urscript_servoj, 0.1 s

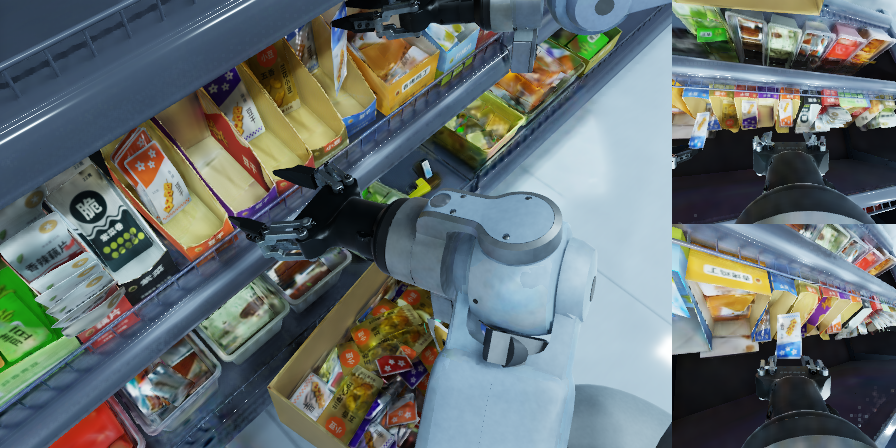R joints 25 31 -77 101 -84 -7 -10, 659 -140 727, 82 49 -29, -45 87 17, 57. L joints 42 -70 16 -123 127 -34 83, 529 121 702, 90 22 -37, -22 98 5, 75. Camera 228 291 1179, 38 -37 -85, -69 -72 0
servoj([0.4414, 0.5353, -1.3482, 1.7662, -1.4650, -0.1249, -0.1794]) # right
rq_move(114) # right
servoj([0.7319, -1.2202, 0.2719, -2.1387, 2.2171, -0.5922, 1.4437]) # left
rq_move(70) # left

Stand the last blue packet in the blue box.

servoj([0.4242, 0.5637, -1.3508, 1.6945, -1.4670, -0.1385, -0.1452]) # right
rq_move(127) # right
rq_move(71) # left
